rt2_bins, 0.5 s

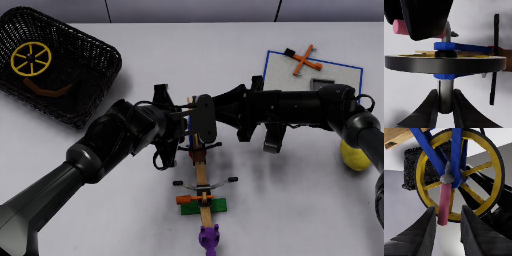R 409 -24 155, 15 92 -37, -93 25 26, 22. L 393 47 125, 46 -21 -86, -89 -11 -45, 13. Camera 28 14 931, 40 0 -92, 1 -100 0

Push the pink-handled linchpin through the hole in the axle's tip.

0 124 112 135 128 128 128 200 128 128 128 128 128 127 255
